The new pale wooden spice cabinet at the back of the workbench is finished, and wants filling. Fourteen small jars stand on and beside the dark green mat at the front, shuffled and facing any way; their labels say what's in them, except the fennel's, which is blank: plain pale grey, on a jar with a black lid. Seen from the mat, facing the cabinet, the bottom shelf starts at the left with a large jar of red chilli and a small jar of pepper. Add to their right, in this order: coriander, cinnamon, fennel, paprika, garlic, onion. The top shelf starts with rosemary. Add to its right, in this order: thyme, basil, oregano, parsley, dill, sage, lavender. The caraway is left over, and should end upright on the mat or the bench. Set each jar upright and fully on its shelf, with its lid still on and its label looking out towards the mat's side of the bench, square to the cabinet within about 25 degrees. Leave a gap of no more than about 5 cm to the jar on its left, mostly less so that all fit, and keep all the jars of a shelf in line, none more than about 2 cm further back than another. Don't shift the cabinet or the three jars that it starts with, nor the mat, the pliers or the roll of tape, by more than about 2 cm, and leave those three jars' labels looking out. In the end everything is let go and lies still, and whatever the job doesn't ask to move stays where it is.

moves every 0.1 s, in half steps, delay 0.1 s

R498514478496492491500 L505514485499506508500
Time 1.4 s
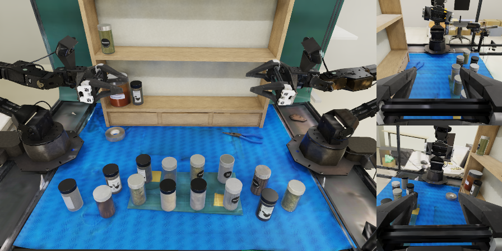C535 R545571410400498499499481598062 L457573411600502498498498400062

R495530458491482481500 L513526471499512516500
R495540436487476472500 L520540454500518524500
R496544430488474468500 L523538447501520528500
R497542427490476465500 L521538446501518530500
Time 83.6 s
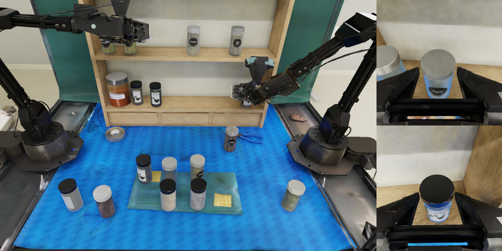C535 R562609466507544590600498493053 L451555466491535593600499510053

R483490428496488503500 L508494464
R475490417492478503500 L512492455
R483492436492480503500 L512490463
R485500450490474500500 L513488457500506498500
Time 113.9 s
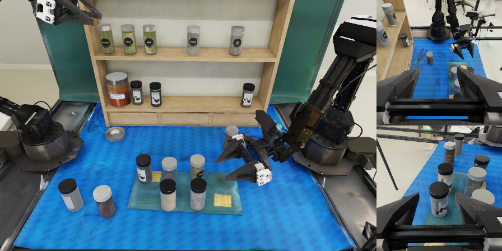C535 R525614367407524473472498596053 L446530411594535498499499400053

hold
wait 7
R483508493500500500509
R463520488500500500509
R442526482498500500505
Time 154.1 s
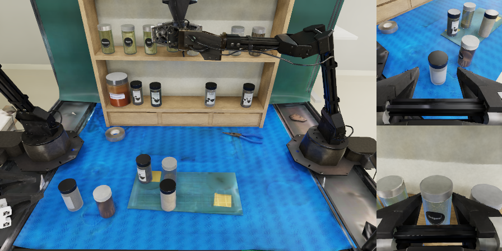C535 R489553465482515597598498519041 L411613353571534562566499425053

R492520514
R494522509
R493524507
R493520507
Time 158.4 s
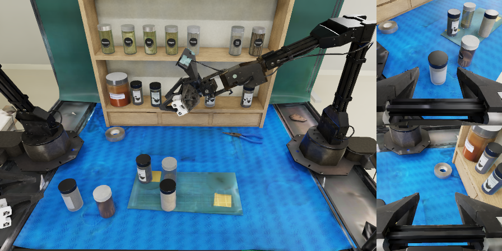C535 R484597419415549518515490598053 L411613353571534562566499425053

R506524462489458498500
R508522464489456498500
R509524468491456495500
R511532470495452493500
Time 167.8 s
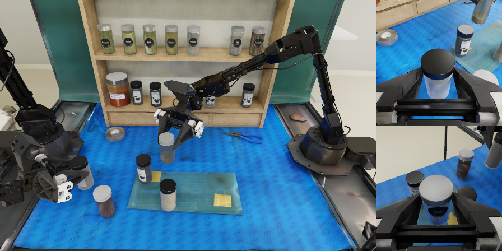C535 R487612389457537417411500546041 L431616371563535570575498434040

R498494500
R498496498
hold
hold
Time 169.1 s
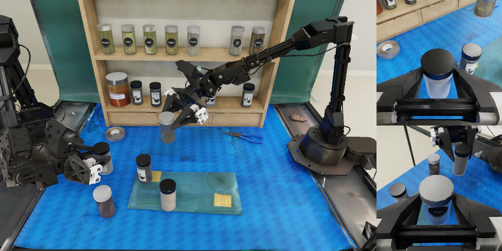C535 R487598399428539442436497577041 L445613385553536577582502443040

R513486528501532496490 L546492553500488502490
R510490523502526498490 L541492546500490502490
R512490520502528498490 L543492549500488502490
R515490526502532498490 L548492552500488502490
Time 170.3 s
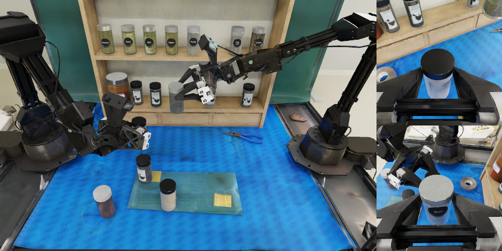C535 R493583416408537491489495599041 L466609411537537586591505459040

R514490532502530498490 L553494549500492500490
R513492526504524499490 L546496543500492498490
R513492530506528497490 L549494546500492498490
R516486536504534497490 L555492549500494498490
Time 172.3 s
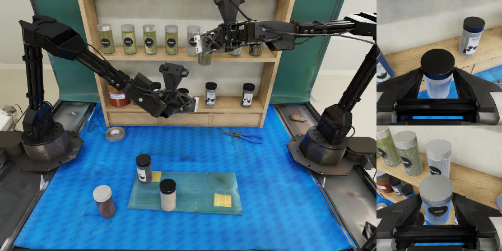C535 R516557449461538584590500543041 L499603448531535588594501467040

R514480508508544497490 L528492532
R513482504509544496490 L525494528
R513484502509544496490 L523494528
R514486508509544496490 L521494529
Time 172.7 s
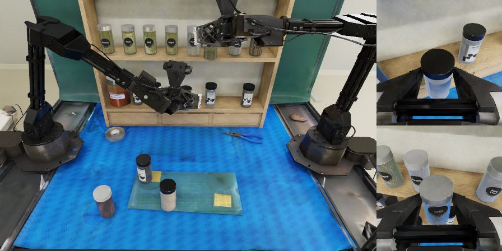C535 R521553450485538591599500516041 L501603452531535588594500467040

R515488514511544496490 L522492531
R511496541511532496490 L525496540
R505502562509520496490 L526496546
R502504569509514496490 L524496544
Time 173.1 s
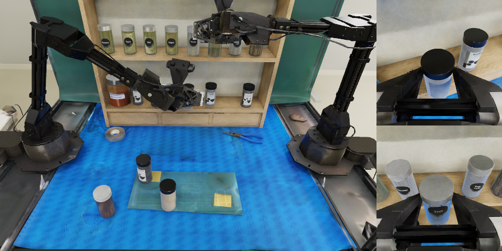C535 R524552454503538593600500497041 L504604458531535588594500467040

R498504559509508496490 L521496541
R492504546509502494490 L520496535
R490506536509500494490 L519494529
R491506528509500492490 L518492521
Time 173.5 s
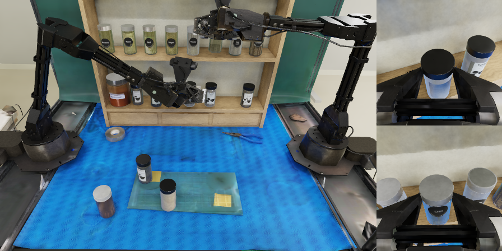C535 R525552463506537593600502493041 L505605464531535589594500467040

R492510524509500492490 L517496515
R492514522508500490490 L515498514
R493518519508500490490 L514500512
R493516517508500490490 L512498512
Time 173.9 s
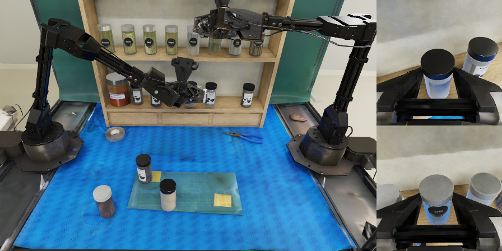C535 R525553466506537593600502493041 L506606466531535588594501467040

R494518513508500490490 L512500508
R494520509509500492490 L511502506499500494490
R493520507509500492490 L511500504499500494490
R493512505509500492490 L509496505
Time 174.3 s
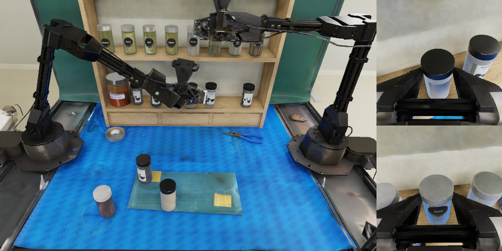C535 R525555466506537593600502493041 L506607466531535588594501466040

R493508507509500492490 L507496507
R493506507509500492490 L509496506
R493506507509500492490 L507496507
R493506507507500493490 L507496505
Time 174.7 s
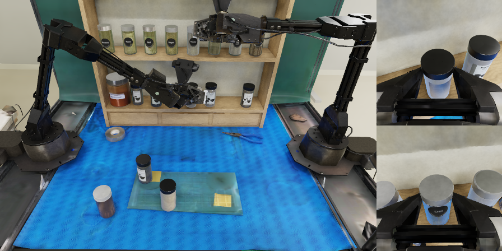C535 R525556466505537593600501494041 L507607466531535588594500466040

R493506505507500493490 L507494505
R495508505505502493490 L505496503
R496506503505500495490 L502496502
hold
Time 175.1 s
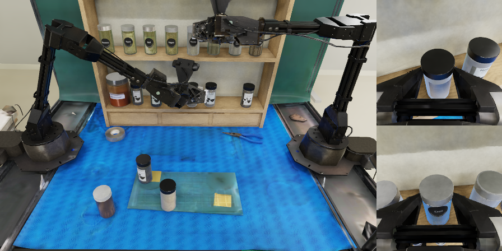C535 R524556467506534594600499494041 L507607467531535588594499467040

L502496500
L502498498
hold
R498500500500500500514 L502498498500502500514
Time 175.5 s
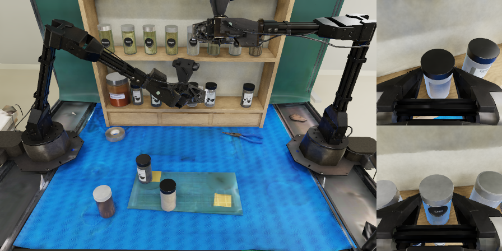C535 R525556467507533594600499494041 L507607467532535588594499467040

R498500500500500500513 L500498500500500500513
R500500500498500500509 L500498498500500500510
hold
hold
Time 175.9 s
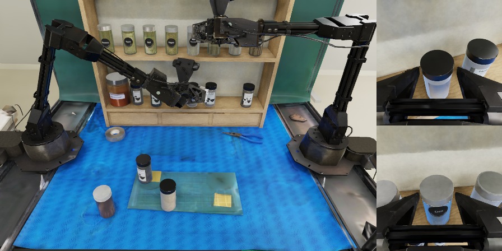C535 R524556467507533594600499494053 L508607467532534588594499466053

hold
R496496476 L490498477
R494494452 L485494452
R486496431500494498500 L477490429500504500500
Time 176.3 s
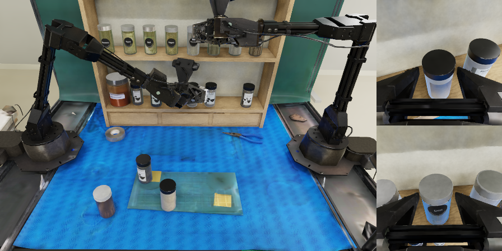C535 R525556465508534594600498493053 L506607465530535589595499468053

R477502417498488498500 L473486413500508500500
R477506425498486498500 L472490420498508502500
R474516432495480497500 L466498425499510504500
R470528436493476495500 L459504426497512507500
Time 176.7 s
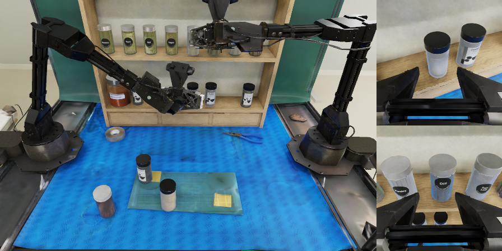C535 R521557452501535594600496501053 L502605452534535587593500464053

R471534438493474493500 L457506430497512507500
R473540440495472493500 L455508429497516507500
R473542442495470493500 L453512427497518509500
R478538447493472493500 L453514431497518509500
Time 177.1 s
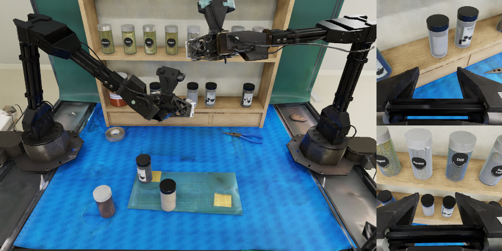C535 R515564442487538591598492517053 L495606440540538584590503456053

R480536447493472493500 L453516429495520507500
R482536446493470493500 L449516430495520507500
R483536448493470493500 L450514434497520507500
R485536448493470493500 L450514434497522505500
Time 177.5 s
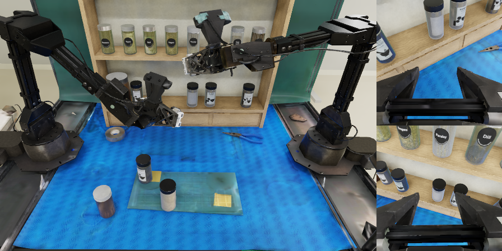C535 R511571434474543586594489534053 L487607428548541578584504446053

R487536448493470493500 L449516432495522505500
R489536449493472495500 L450516434495522505500
R489534449493470495500 L450516434495524505500
R489534447493468495500 L445518432497526505500
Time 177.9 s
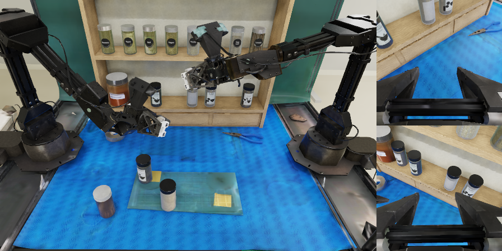C535 R509578426462548579586488549053 L479608417557544569576503435053

R491534449493470495500 L448518436497524505500
R491534447493470495500 L448518436497526505500
R490536443493466495500 L446518434495528505500
R493530450493470495500 L452520446497524505500
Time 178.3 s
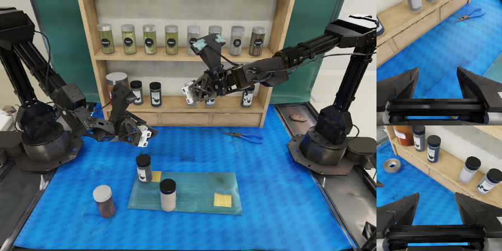C535 R506585417450552569575487565053 L471609406567546558565500424053

R493534446491468495500 L452520446497526505500
R491536439491462495500 L448522444497530505500
R496526452493472497500 L458518459499522504500
R496526452494470499500 L458520457499524504500
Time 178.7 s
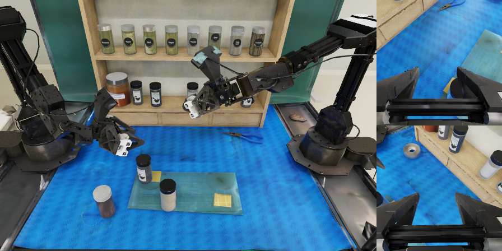C535 R504591409439557556561489578053 L464610395576548544552497415053

R494530444491464497500 L453520453499528504500
R493536436491456497500 L448522444499536504500
R493536436491454497500 L448522444501538504500
R495532438492454499500 L451520450502538502500
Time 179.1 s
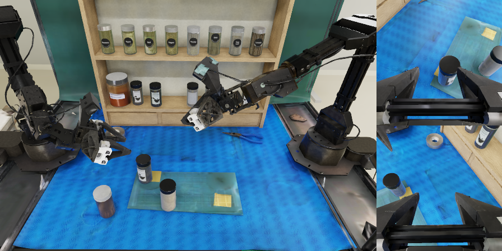C535 R502597400430560538542491591053 L456611387582549529536494407053

R496528444492454501500 L453520453504538501500
R496526452492454501500 L458518459504536501500
R497526458492456501500 L461516462504534501500
R498524464492456503500 L463516466506534501500
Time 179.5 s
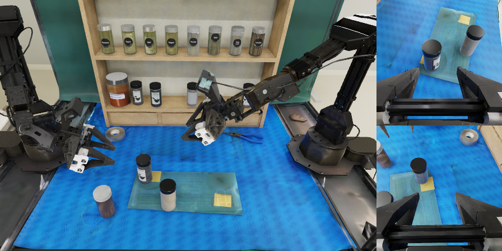C535 R501603391422561514514495599053 L449612378587548510516492402053

R500522465492456503500 L464516468506532501500
R500520467492456503500 L467518473508530501500
R499520470493458505500 L469518475508528499500
R499520470491458506500 L471516477508526499500
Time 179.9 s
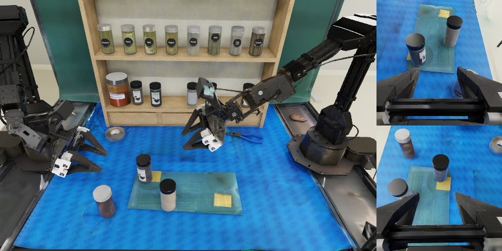C535 R500606385420559490486497599053 L444612373588547495498492400053

R499522470491458506500 L472516479510526498500
R501524469494456503500 L472518481510526500500
R503524471497454505500 L472516481510526498500
R503524471497456507500 L473516483510524498500
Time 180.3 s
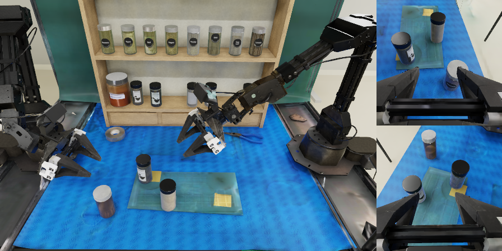C535 R499610381423555467460499592053 L440612368588545482484493402053

R501518473493460507500 L473518484510524498500
R501510482493474505500 L480518491508516501500
R500504486493476505500 L483518495510514500500
R497500484493476507500 L483518495510514500500
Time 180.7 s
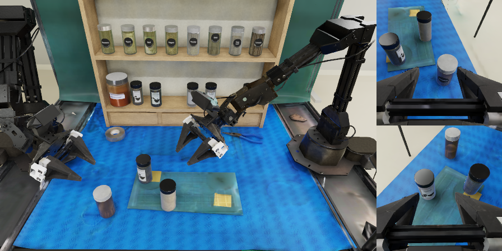C535 R500613377430552451442499582053 L437612365586544474474494404053

R497502484493474507500 L483518495510514498500
R498502486491474508500 L483518493510516498500
R500502488489472508500 L483518493510516498500
R502502489492474510500 L483518495510514498500
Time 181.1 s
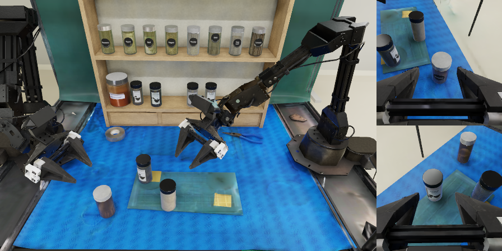C535 R500615375438548438429499570053 L435612363584543468466495406053

R499498494493484507500 L488516500508510499500
R497494494494494503500 L492516503508506501500
R493490497 L495518507508502501500
R494490499 L495518507508502501500
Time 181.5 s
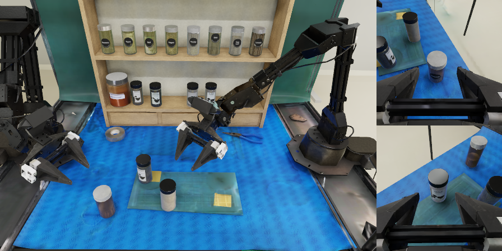C535 R500616375442546433424498565053 L434612362584542465463495407053

R496492499 L497518507510502500500
R495490497 L497520507511502502500
R496494499 L497514505506502501500
R496494501 L499510504
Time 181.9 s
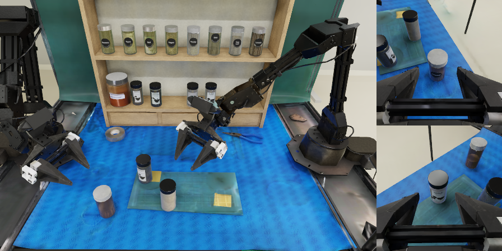C535 R500615374441545432424499565053 L433613363583543465463498407053

L498504502
hold
hold
hold
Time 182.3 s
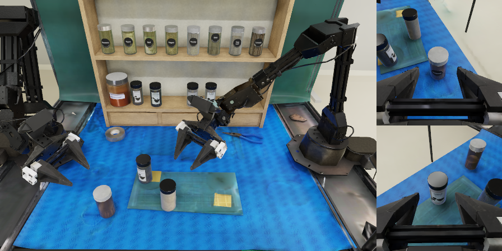C535 R500615374441544432424499565053 L433614363583544465462499408053

hold
R487508486498500500509 L521506490500498498509
R473518472498500500509 L539510479499498496509
R464534456500500500505 L557526476499496496505
R464542447 L561532475
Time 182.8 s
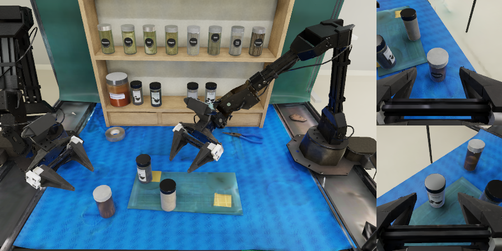C535 R496618372440543432425500566061 L438617361584543466463500407061

R472536454 L551530477
R478532465 L540528483500500500500
R484532476 L528528485
R486530480 L523524490498500502500
